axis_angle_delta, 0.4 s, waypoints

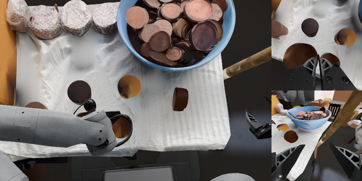R 264 -408 180, 77 29 -57, 38 -92 4, 82. L 264 119 121, 29 10 -95, 34 -94 0, 5. Camera 109 0 1067, 25 -2 -97, -6 -100 0

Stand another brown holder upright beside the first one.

left position: -0.1 0.0 -2.9; rotation: -0.90 -0.11 -0.43 0.9; gripper: 0.0
